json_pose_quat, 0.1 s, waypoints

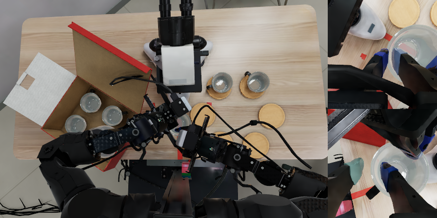R 166 16 199, 28 78 -57, 95 -32 2, 24. L 230 21 195, 30 -37 -88, -85 -52 -7, 5. Camera 143 -4 926, 14 7 -99, 1 -100 -7
{"right": {"position": [0.166, 0.016, 0.199], "rotation": [0.262, -0.717, -0.519, -0.385], "gripper": 0.024}, "left": {"position": [0.230, 0.021, 0.195], "rotation": [0.089, 0.841, -0.481, 0.230], "gripper": 0.005}}

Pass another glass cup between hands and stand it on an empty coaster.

{"right": {"position": [0.168, 0.017, 0.193], "rotation": [0.257, -0.716, -0.521, -0.387], "gripper": 0.000}, "left": {"rotation": [0.091, 0.841, -0.480, 0.231], "gripper": 0.000}}
